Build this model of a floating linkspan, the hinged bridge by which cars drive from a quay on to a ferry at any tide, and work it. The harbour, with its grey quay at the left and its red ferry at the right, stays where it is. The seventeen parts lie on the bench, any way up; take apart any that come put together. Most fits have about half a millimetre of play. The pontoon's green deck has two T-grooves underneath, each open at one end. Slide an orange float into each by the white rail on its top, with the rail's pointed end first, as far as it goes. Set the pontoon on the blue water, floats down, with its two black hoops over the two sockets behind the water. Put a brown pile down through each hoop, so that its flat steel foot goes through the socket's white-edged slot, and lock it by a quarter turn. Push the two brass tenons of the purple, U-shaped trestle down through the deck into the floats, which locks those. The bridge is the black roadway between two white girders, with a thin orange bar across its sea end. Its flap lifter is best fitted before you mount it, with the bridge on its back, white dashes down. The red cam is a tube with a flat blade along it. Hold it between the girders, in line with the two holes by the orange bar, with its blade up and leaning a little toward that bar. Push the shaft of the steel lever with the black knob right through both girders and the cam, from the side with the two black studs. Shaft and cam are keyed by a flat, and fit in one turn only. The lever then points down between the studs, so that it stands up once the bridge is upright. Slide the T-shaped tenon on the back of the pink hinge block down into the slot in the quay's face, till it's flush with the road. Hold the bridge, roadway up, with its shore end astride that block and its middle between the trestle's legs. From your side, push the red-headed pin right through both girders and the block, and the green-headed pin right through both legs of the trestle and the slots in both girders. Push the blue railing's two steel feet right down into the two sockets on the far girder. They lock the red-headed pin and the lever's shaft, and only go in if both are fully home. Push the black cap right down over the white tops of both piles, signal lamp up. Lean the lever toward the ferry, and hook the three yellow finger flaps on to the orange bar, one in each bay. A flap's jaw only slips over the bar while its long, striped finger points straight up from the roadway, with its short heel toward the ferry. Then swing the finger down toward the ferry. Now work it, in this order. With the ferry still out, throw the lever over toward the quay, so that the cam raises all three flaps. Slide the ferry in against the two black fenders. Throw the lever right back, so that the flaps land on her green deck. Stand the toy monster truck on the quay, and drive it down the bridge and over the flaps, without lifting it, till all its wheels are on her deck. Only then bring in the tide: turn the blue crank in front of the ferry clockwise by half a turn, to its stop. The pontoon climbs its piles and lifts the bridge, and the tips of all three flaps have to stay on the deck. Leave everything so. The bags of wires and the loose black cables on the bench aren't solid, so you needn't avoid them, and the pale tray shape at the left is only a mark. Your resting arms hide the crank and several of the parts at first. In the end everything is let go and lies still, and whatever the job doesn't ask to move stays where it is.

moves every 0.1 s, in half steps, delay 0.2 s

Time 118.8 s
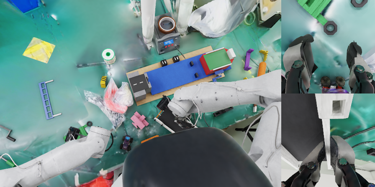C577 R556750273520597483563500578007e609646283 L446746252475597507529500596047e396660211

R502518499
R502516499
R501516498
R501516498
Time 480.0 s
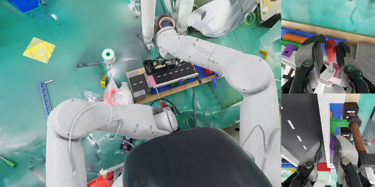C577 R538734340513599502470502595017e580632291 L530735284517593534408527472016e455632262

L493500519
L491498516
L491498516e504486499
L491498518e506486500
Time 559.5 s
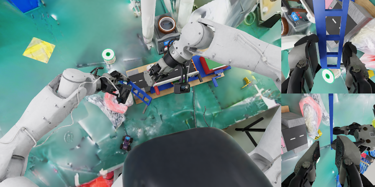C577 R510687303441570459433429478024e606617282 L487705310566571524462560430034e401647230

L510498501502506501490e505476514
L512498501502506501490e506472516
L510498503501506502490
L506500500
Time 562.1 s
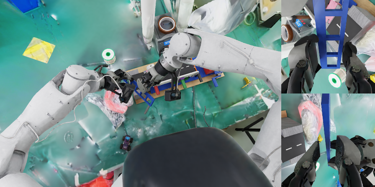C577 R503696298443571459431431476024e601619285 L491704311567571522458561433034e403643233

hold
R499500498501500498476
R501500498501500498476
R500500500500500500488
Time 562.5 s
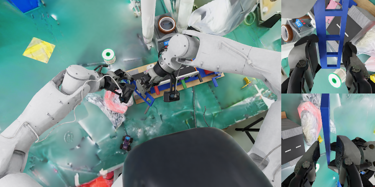C577 R502696297443571459431432476019e600620285 L491704311567571522458561433034e403643233

R500500500500500500495
R500500500500500500495
R500500500500500500495
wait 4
L500500500500500500514
L500500500500500500514
L500500500500500500512
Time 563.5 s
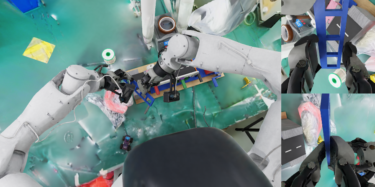C577 R502697297443572459431432476006e600619285 L491704311567571522458561433034e403643233

hold
hold
hold
hold
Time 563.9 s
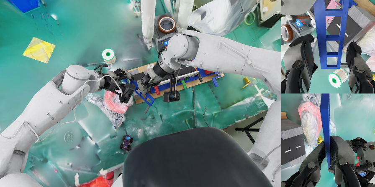C577 R502696297443572459431432476006e602619284 L491704311567571522458561433046e403643233

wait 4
R525492513499508496495 L491490495
R553486527500516492495 L481480493
R565482536501520490495 L475472493
R565482536500524485495 L467458491
R563482536500528484495 L459446489
R546486527501522488495 L465452492e482460476
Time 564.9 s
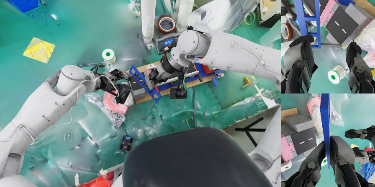C577 R511694302444575465424437484006e607617282 L487700309567571521457561433046e401641231

R541488526501520490495 L488446497506508500505e492456492
R545490527501522488495 L505436495510514503505
R548490530501522488495e532502480 L511430499510514503500
R549490532499524487495e530504481 L517430498510516501508
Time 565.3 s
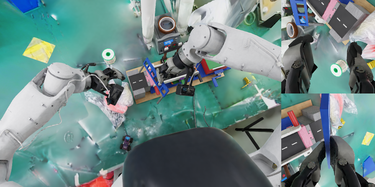C577 R522691309447582476416446499006e614614277 L482688307568570520454562437050e398633228

R552488537501524488495 L522426502512520501507
R552488539501522490495 L524430502512520501505
R550492538502528486495 L527442501516522502507e514456516
R547496540501534482495 L529452500518528503507e518456517
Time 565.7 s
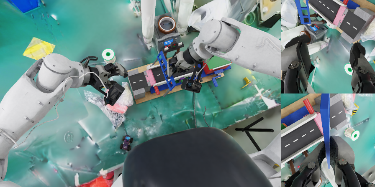C577 R532689315452586484413453512006e619613273 L486675306570570516446566448057e400627230

R540496534501534482495 L532476498519532505510
R537498533501534482495 L533494501518530503507
R534502536501534482495e484470498 L536528497516530502505
R533504540501532482495e472464503 L538552498518532503500
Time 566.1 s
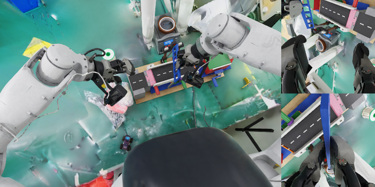C577 R541690323462592495413466535006e619611271 L493669306571570510435570470069e404622234

R531508538501530480495 L533570494514528502500
R521510531501528482495 L526572495510522503500
R511510522499522487495 L518562497506516502500
R508512523500524485495 L509532496502508501500
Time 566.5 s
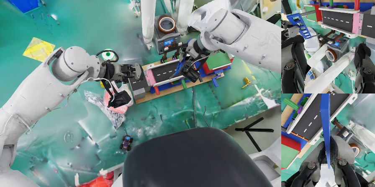C577 R546690329472596502418475551006e616607272 L499679306571570505431571490070e407624239

R510514525501532482495e435454509 L502510499
R505520526500534477495e418454513
R504522532501534475495
R493530533502532478495
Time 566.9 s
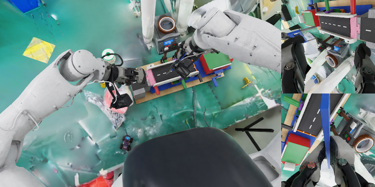C577 R547694333485599506430485570006e603600275 L501685305571570502430571495070e409626241

R484536529502532478495
R479538523500534477495e374494513
R478534521500532477495e371502508
R480532521502528478495
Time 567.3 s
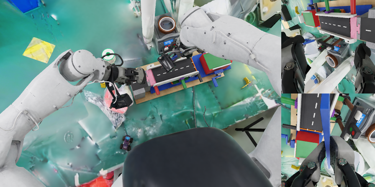C577 R543700338501600507448494585006e584598278 L501685305571570502430571495070e409626241

R479530517503524482495
R480526513502520486495
R489516509500512492495
R494514509501506496495
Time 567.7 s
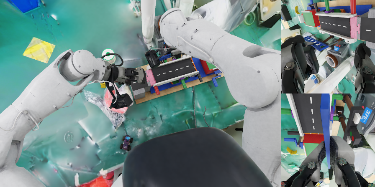C577 R538706341515599507464499593006e565600279 L501685305571570502430571495070e409626241

R494516507501504496495
R493518504
R493514502501502498495
R497512503501504498495
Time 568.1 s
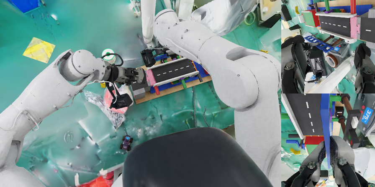C577 R537708342517598506467500594006e560604280 L501685305571570502430571495070e409626241

R495512505501504498495e502518509
R495512505501504498495e505520512
R491512502
R496506501
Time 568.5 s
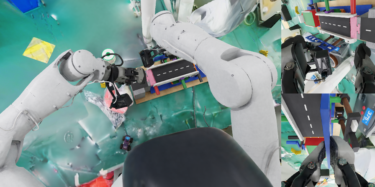C577 R536711343519598506470500595006e559606281 L501685305571570502430571495070e409626241

hold
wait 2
R496504499497502497495
R492510498493502496495
R492510500493498496496
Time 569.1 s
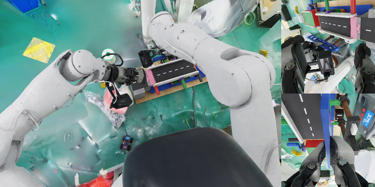C577 R535712343519598505471501596006e558608282 L501685305571570502430571495070e409626241

R498506501
hold
R502504501
R500508500
